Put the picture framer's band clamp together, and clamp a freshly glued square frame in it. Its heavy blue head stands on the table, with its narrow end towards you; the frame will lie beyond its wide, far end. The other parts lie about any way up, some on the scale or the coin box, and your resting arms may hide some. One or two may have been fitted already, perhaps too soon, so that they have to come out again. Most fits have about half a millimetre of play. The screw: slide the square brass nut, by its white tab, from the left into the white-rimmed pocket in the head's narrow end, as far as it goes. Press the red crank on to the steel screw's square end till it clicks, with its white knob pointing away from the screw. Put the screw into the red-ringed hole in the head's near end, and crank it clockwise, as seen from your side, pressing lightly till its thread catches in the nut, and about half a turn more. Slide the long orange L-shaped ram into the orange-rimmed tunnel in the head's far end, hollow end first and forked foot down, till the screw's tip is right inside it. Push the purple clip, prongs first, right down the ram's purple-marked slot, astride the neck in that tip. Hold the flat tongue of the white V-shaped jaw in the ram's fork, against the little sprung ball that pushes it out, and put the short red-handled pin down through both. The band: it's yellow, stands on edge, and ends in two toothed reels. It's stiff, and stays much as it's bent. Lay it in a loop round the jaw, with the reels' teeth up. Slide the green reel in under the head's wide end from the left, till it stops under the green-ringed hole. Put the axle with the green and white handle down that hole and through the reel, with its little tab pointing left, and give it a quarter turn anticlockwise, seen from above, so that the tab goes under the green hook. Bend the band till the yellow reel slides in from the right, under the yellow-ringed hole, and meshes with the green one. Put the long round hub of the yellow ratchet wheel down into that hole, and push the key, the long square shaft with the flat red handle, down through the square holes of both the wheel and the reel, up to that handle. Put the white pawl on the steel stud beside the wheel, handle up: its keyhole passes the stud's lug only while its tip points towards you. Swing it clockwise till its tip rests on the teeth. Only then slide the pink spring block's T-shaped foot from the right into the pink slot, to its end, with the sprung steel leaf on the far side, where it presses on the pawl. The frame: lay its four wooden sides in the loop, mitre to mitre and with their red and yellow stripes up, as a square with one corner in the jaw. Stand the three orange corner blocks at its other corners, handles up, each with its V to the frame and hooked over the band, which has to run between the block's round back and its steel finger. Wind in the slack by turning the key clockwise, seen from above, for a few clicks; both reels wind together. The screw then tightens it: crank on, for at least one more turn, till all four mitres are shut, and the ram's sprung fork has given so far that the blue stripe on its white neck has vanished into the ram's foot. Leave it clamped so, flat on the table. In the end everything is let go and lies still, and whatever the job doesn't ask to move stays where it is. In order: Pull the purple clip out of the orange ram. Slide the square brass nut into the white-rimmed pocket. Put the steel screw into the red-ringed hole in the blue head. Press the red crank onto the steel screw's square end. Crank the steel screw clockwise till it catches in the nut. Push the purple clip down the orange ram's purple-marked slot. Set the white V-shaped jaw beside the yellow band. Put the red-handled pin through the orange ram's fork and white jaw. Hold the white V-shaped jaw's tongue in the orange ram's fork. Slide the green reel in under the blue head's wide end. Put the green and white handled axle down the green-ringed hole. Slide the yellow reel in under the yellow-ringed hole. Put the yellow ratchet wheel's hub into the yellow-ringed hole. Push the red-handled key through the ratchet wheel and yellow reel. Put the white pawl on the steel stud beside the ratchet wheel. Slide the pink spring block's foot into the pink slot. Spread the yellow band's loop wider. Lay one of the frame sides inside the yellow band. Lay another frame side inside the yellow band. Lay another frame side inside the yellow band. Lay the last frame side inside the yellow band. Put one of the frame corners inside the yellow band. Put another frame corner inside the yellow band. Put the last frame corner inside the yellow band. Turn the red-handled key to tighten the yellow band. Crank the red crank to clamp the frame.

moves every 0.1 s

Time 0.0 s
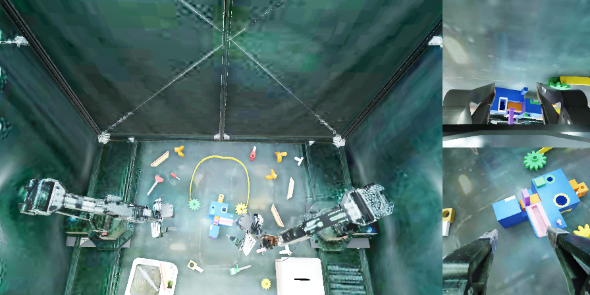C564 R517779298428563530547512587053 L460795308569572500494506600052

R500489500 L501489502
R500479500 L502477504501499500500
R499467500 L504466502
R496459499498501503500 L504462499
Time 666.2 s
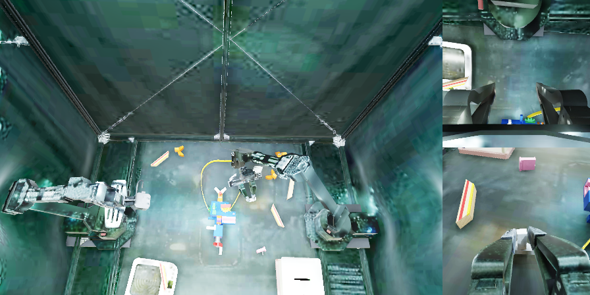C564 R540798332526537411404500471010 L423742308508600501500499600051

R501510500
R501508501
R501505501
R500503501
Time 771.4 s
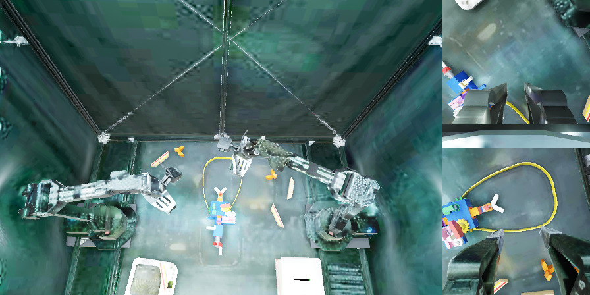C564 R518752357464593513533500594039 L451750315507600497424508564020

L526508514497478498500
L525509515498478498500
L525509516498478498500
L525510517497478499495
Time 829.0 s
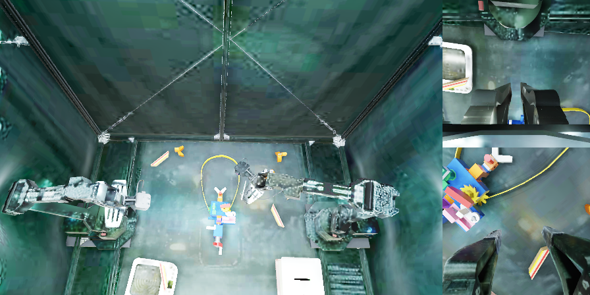C564 R535769333479597515569504572043 L423742308508600501500499600010

R526522480500511496500
R524520483500510497500
R525520484501509497500
R528522484501511497500
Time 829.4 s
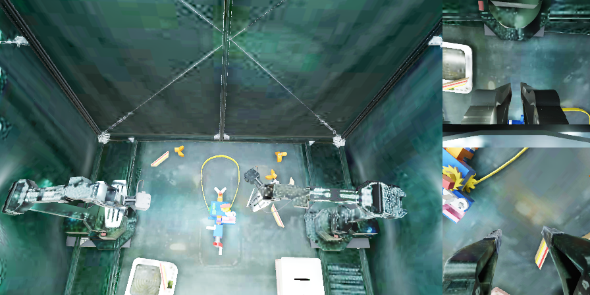C564 R543774327482597516577504563043 L423742308508600501500499600010

R526521486501509497500
R528522487502509497500
R531522488502510497500
R527520489502508497500
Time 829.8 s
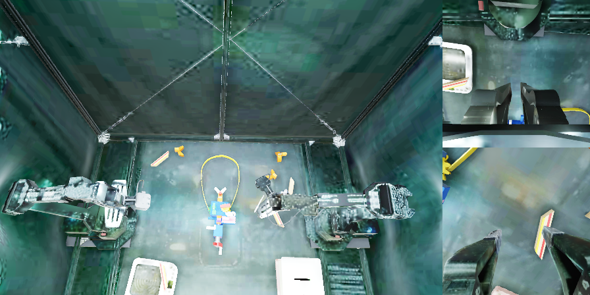C564 R554781320486597519586502550043 L423742308508600501500499600010

R526520491502507498500
R525519493502507498500
R524518494502506498500
R521516496502505497500
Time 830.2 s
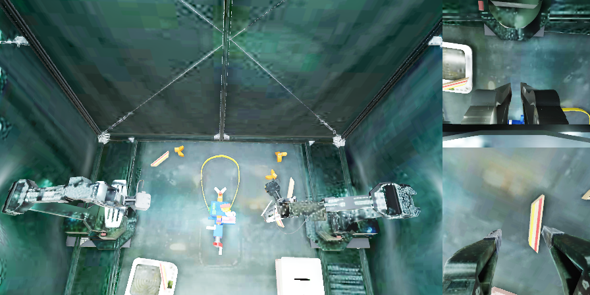C564 R562786317488597521591502542043 L423742308508600501500499600010

R514512498502503497500
R512510499502502497500
R511510499502502498500
R511509500501502498500
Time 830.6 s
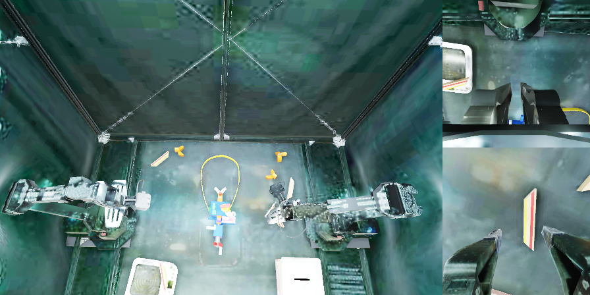C564 R565788316488597522592502538043 L423742308508600501500499600010

R511509500501502497500
R511509500501502497500
R510510500502502497500
R510510499502502497500
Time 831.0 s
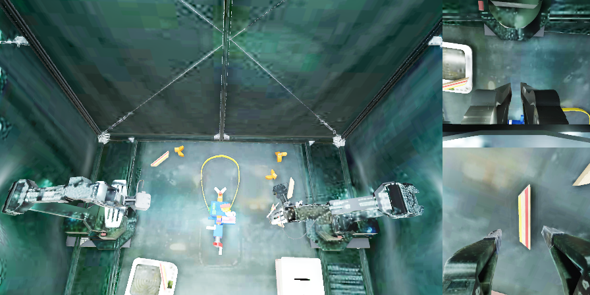C564 R568789316489597523594503535043 L423742308508600501500499600010

R508508500501500497500
R506506501501499497500
R504505502501500497500
R504505502501500497500
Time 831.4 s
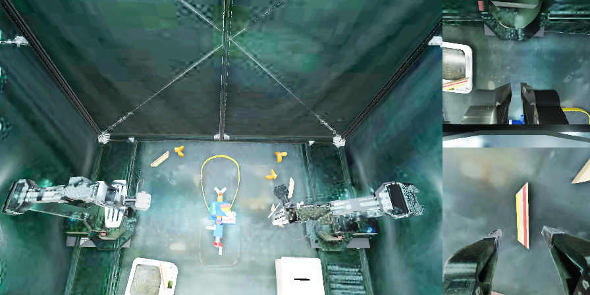C564 R568790315488597523594503535043 L423742308508600501500499600010

R504505502501500496500
R504505502501500496500
R503505502501499497500
R503505502501499497500
R503505502501500497500
R503505502501500497500
R503505502501500496500
R503505502501500496500
R504505502501500496500
R503505502501499497500
R503505502501499497500
R503505502501499497500
R503505503501500497500
R503505503501500497500
R503505503501500496500
R503505503501499496500
R504505503501500496500
R503505503501500496500
R503505503501500497500
R503505503501500497500
R503505503501500497500
R503505503501500497500
R503505503501500496500
R503505503501500496500
R504505503501500496500
R503505503501500497500
R505508504501500497500
R506510505501500497500
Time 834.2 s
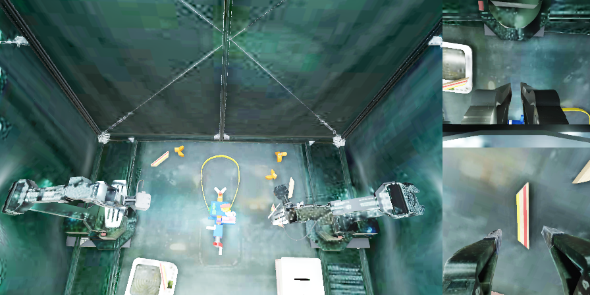C564 R568790315488597523594503535043 L423742308508600501500499600010

R506510505501500496500
R505508505501500496500
R504506505501500496500
R503503503501500496500
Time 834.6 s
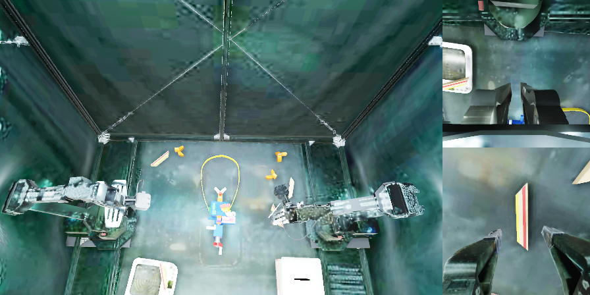C564 R569791315488597523594503535043 L423742308508600501500499600010

R501501501501500496500
R501501501501500496500
R500501501501500497500
R500502501
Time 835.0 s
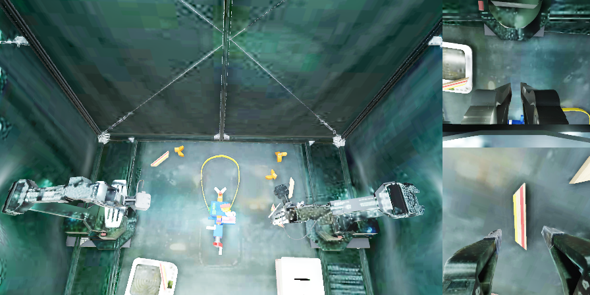C564 R569790316489597523594502535043 L423742308508600501500499600010

R500502501
R499502501
R499502501
R499502501
R499502501
R499502501
R500502501
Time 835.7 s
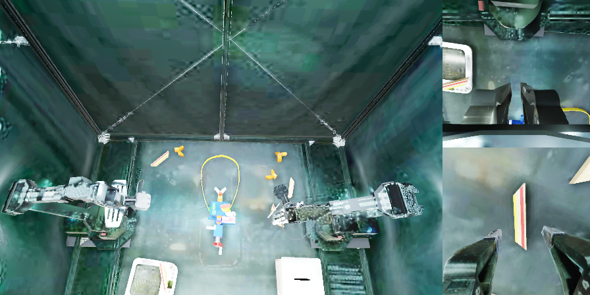C564 R569791316491597524594501535043 L423742308508600501500499600010

R500502501
hold
hold
hold
hold
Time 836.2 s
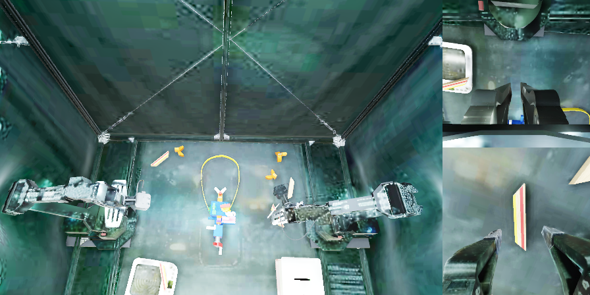C564 R569791316491597524594500535043 L423742308508600501500499600010

hold
hold
R500506501
R500513501
R500517502
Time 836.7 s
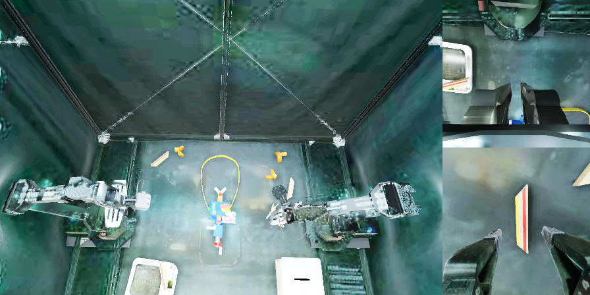C564 R568793316491597524593500536043 L423742308508600501500499600010

R503520503
R505521503
R505521504
R505520504
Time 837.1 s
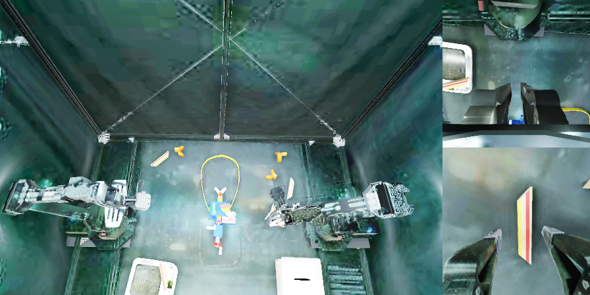C564 R567799316490597524593500536043 L423742308508600501500499600010

R505517503
R505514503
R505510503
R506509502
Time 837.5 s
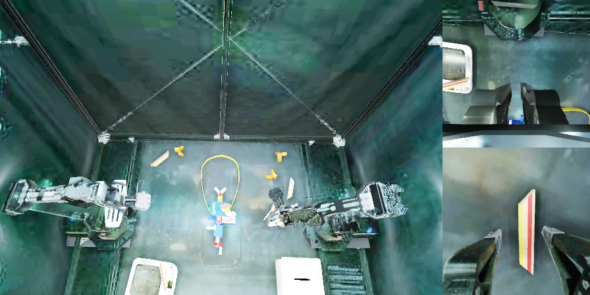C564 R567803317490597524593500536043 L423742308508600501500499600010

R506509502
R506510501
R506511501
R506509501
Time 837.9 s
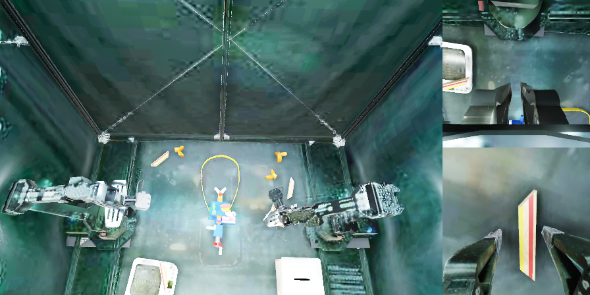C564 R567806317490597524593500536043 L423742308508600501500499600010

R506506502
R507504502
R507503501
R507502501
R507502501
R507502502
R507502502
R506502501
R506502501
R506502501
R507502502
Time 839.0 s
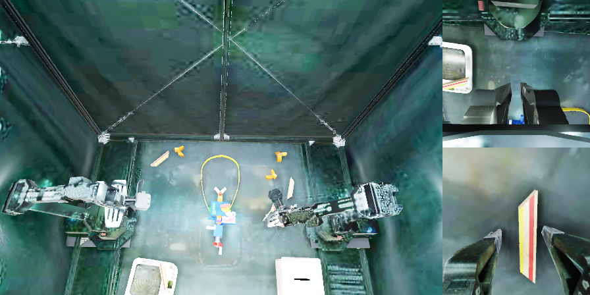C564 R567807317491597524593500536043 L423742308508600501500499600010

R506502502
R505502501
R504501501
R504501501
R503501501
R503501501
R503501501
R503501501
R503501501
R503501501
R503501501
R502500501
R503501501
R503501501
R505501501
R505501502
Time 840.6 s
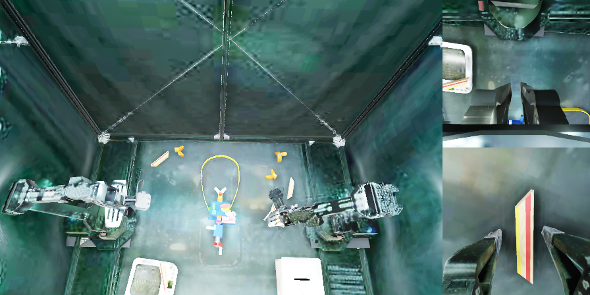C564 R568807317491597524593500536044 L423742308508600501500499600010

R505501501
R504501501
R503501500
R501500500
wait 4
R501501500500500499460
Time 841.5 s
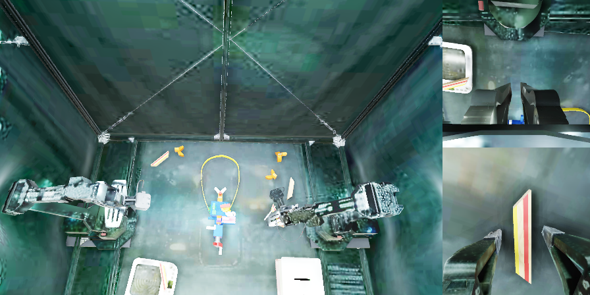C564 R569807317491597524594500535037 L423742308508600501500499600010

R500501500500499500460
R500500500500499500470
R501500500500499500483
R501501500500499500483
R501501500500499500483
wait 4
R501489500
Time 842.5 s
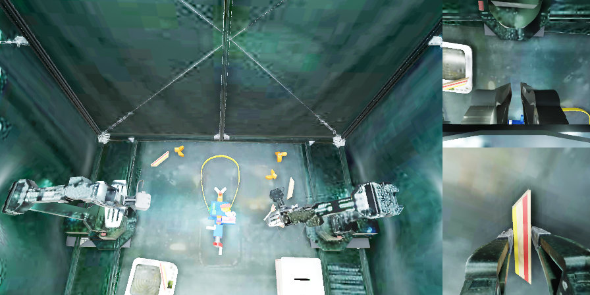C564 R569807317491597524593500535018 L423742308508600501500499600010

R501477500
R489469504500505500490
R474467507500511502490
R464471511500516502490
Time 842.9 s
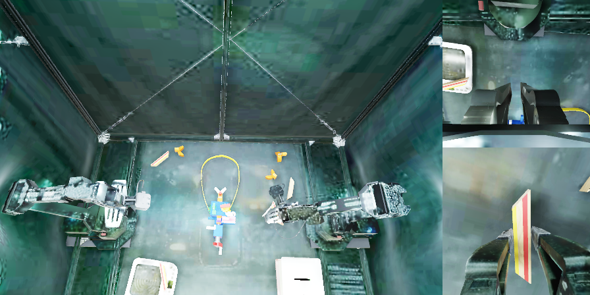C564 R566798319495597525596498529018 L423742308508600501500499600010

R461475513500518502490
R467482512500515502490
R466484513500515502490
R462484515501517502490
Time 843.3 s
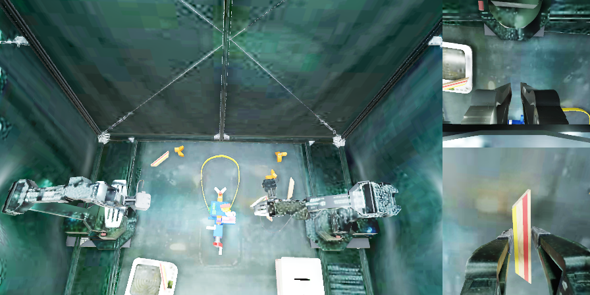C564 R555793323500597525600498510018 L423742308508600501500499600010

R468487513501514502490
R468488515500515502490
R464488518500517503490
R470489516500514503490
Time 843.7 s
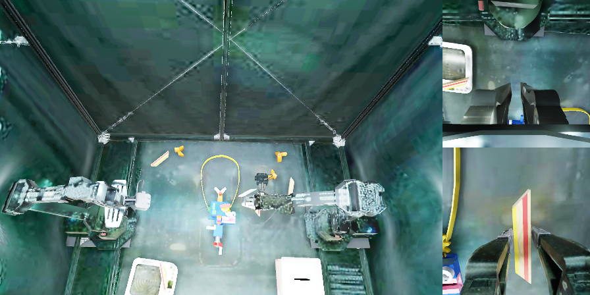C564 R545790328505597525600498491018 L423742308508600501500499600010

R470489518501515502490
R466490520501518502490
R472491517501514502490
R472491520501515503490
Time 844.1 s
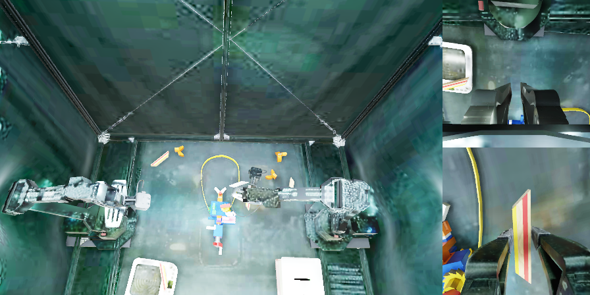C564 R538789333510596524597497475018 L423742308508600501500499600010

R468491523501518503490
R474491520501514503490
R475494522501515503490
R471495525501517503490
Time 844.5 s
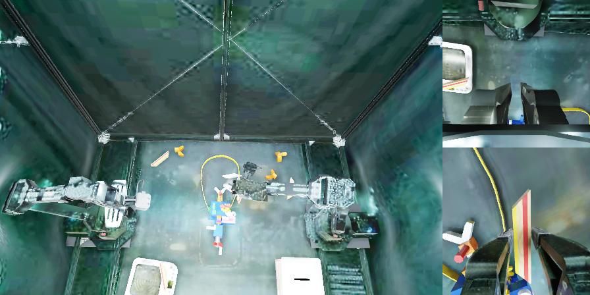C564 R529790341515596522589497455018 L423742308508600501500499600010

R477494520501513503490
R478495523501515503490
R474497526501518503490
R479497521501514503490
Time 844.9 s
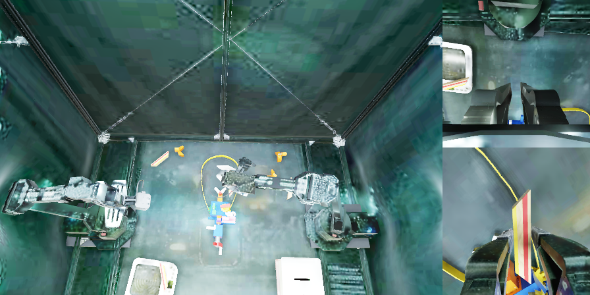C564 R523792348519596519579496439018 L423742308508600501500499600010

R483499521502512503490
R484500519502512503490
R484501519501512503490
R487498516501509503490
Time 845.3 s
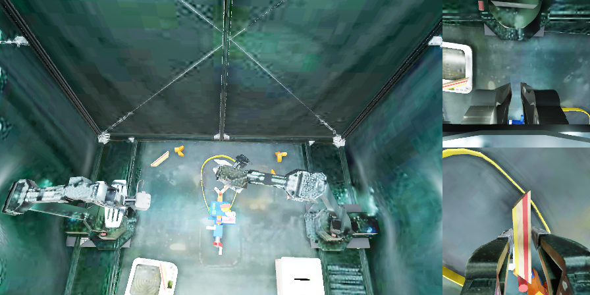C564 R519796354522596517570496429018 L423742308508600501500499600010

R490499511501506503490
R491498507502503503490
R492499505502502503490
R492497505502502504490
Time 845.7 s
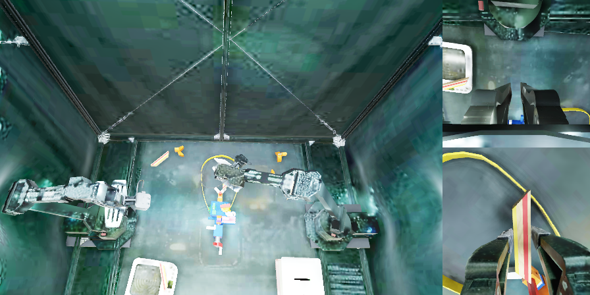C564 R518799355523596516568496426018 L423742308508600501500499600010

R493497506502502504490
R493497505502502504490
R493497506501501503490
R494495506501501503490
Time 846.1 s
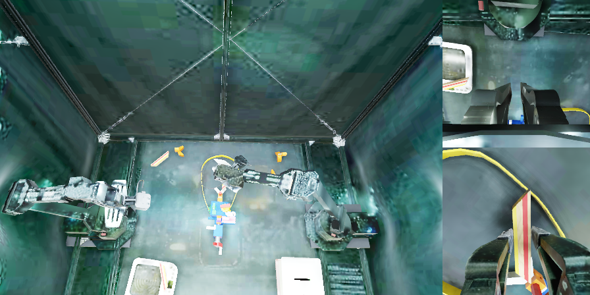C564 R518802356523596516566496425018 L423742308508600501500499600010

R494492505501501503490
R494490504502501504490
R493489504502501504490
R494489504502500503490
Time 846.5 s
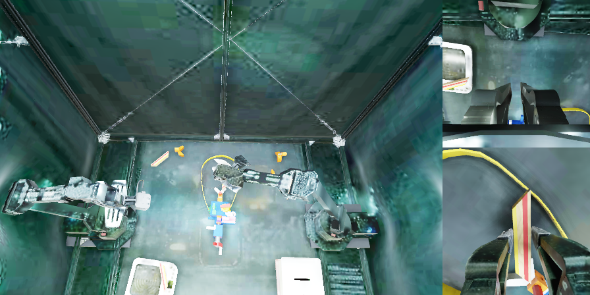C564 R518803356523596515566496425018 L423742308508600501500499600010

R494489504502500503490
R494489504502500503490
R494490503501500503490
R494490503501500503490
R494489503501500503490
R494489503501501504490
R494489503501500504490
R495489504502500503490
R495489504502500503490
R495489504502500503490
R493485504501500503490
R492481506501500503490
R492482506501500503490
R493485505501500503490
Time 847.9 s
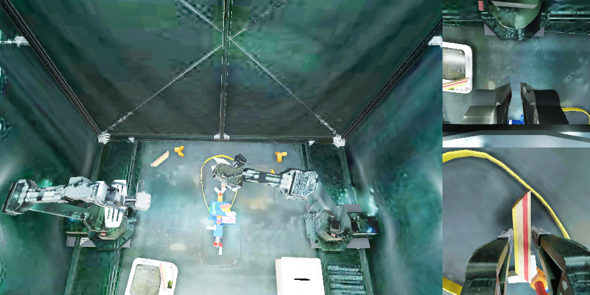C564 R517801356523596515566496425018 L423742308508600501500499600010

R494487505502500503490
R494488504502500503490
R495490503502500504490
R496493502501500504490
R498495501501500503490
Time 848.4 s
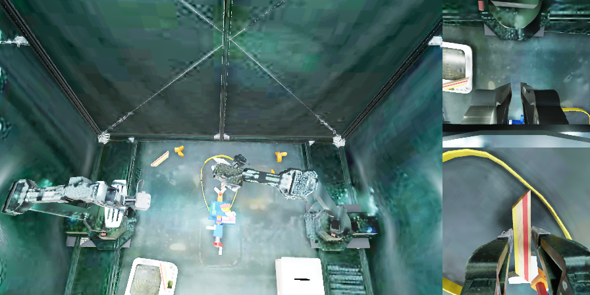C564 R517802357523596516566497425018 L423742308508600501500499600010

R498493501501500503490
R497492501502500503490
R496490502502501503490
R496489502501501503490
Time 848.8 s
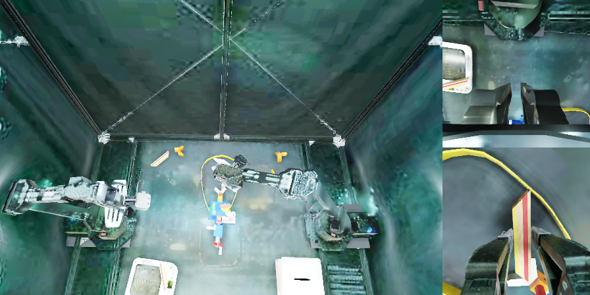C564 R517803356523596516566497425018 L423742308508600501500499600010

R497489502
R496489502
R496489502
R496489502
R496489502
R496489502
R496489502
R496489502
R497491502
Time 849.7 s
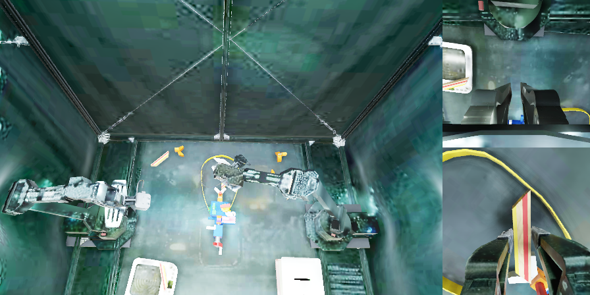C564 R517801356521596516566498425018 L423742308508600501500499600010

R498494502
R498496501
R498498501
R498498501
R498498501
R498498501
R498498501
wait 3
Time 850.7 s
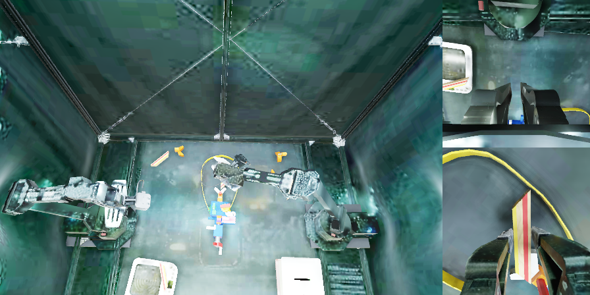C564 R516800357521597516566499425018 L423742308508600501500499600010

hold
R500503500501499499490
R501507500
R501511499
R500514498
R502514497
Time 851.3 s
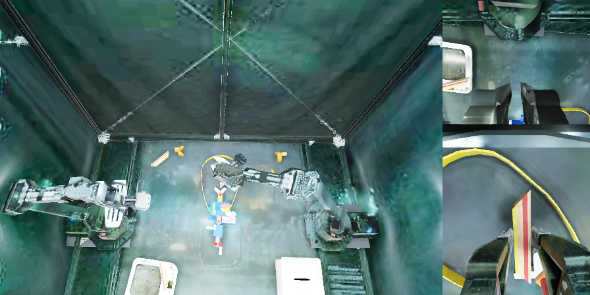C564 R515800358519597518566501425018 L423742308508600501500499600010

R504517497500500497490
R505519497499500497490
R506520496499499496490
R506519493499499496490
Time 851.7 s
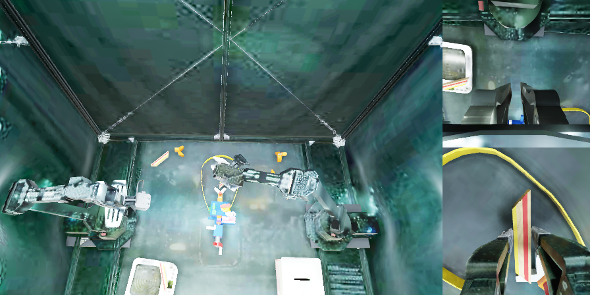C564 R515802358518597518565502424018 L423742308508600501500499600010

R506518491499499496490
R506517491499499496490
R505515491499499497490
R504514492499498497490
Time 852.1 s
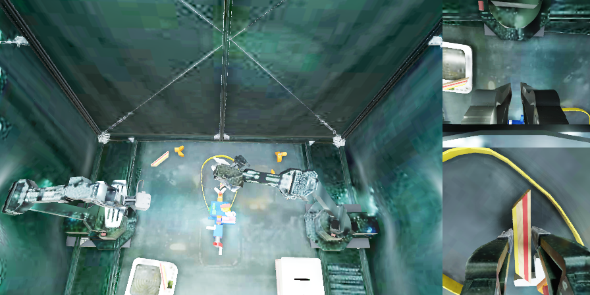C564 R515804358519597518565502424018 L423742308508600501500499600010

R504513492499498497490
R504512493499498496490
R504512492499498496490
R504512492499499496490
R503512492499498497490
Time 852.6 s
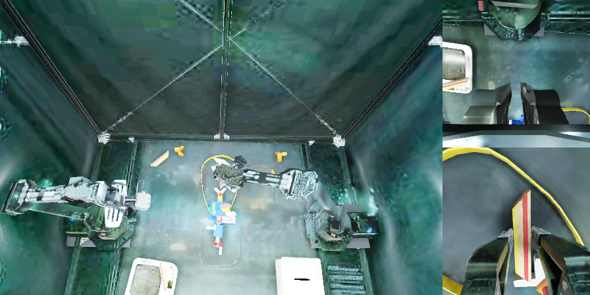C564 R515804357519597518565502424018 L423742308508600501500499600010

R504512493499498497490
R504512493499498497490
R504511493499499496490
R504511493499499496490
R504511493499498496490
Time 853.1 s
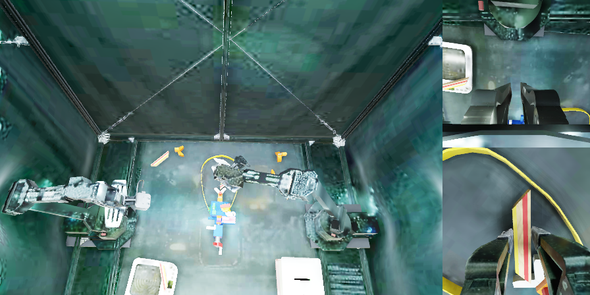C564 R516804357519597518565501424018 L423742308508600501500499600010

R502511493499498497490
R502511493499498497490
R502511493499498497490
R502511493499498497490
R502511493499498497490
R502508495
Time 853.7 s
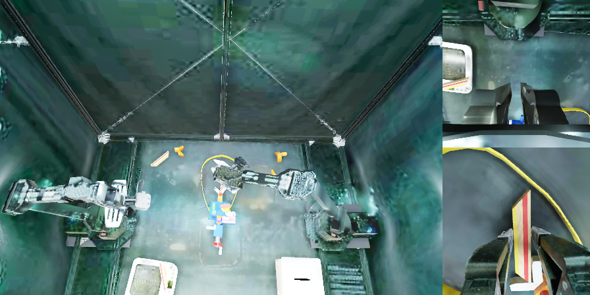C564 R516806356520596518565500424018 L423742308508600501500499600010

R502505497
R502503499
R502502499
R502501499
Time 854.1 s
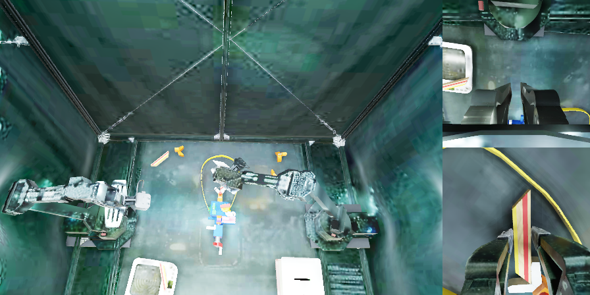C564 R516807356521596518566500425018 L423742308508600501500499600010

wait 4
R500500500500500500514
R500500500500500500509
R501500501500500500507
hold
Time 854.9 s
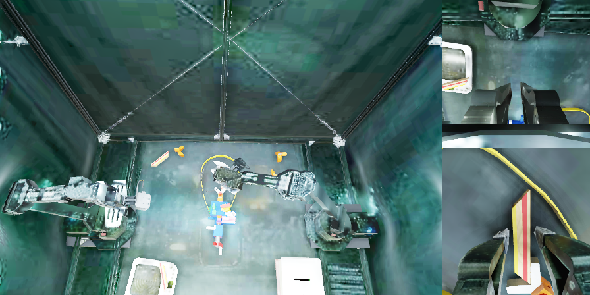C564 R516807356521596518566499425027 L423742308508600501500499600010

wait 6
R500488500
R500476500
R494463499501497501500
R486453498503494503500
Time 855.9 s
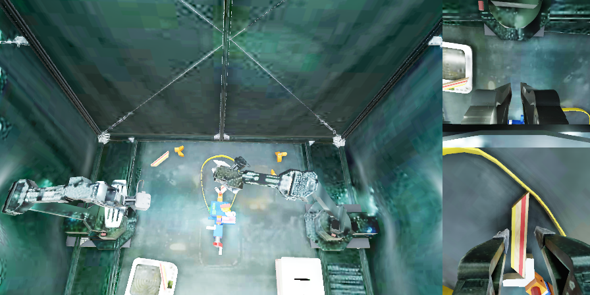C564 R517802355524596517567497426027 L423742308508600501500499600010

R485463498503495504500
R481464492505492504508
R477462489506488504508
R476461488507487504505
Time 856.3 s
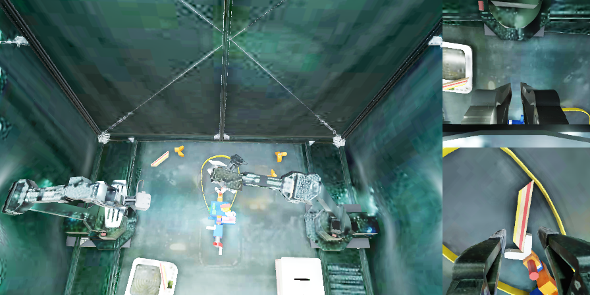C564 R513794353521595522574500432033 L423742308508600501500499600010

R474461484508485504500
R472461482508482505500
R478468486506487505500
R477469483507486505505
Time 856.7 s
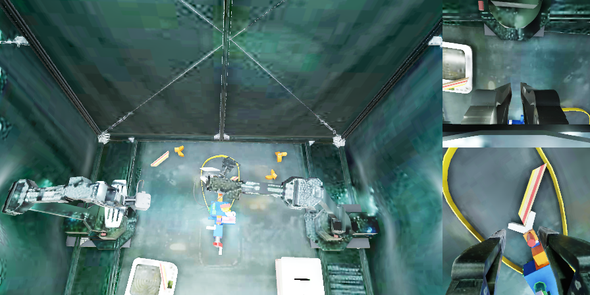C564 R506785347514593533586506449035 L423742308508600501500499600010

R476469481508483505505
R473467474509480505505
R471467470509479506500
R472470468509479506500 L508504495500506499504
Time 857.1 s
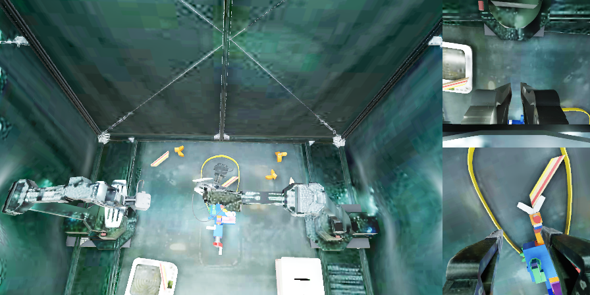C564 R500779340505590542594509468040 L423742308508600501500499600010

R473472469509479506500 L516508491499511499500
R474474468509479506500 L525514484499517499510
R474475467509479506505 L528518480498520499509
R475476465509478506506 L528520476498522499511
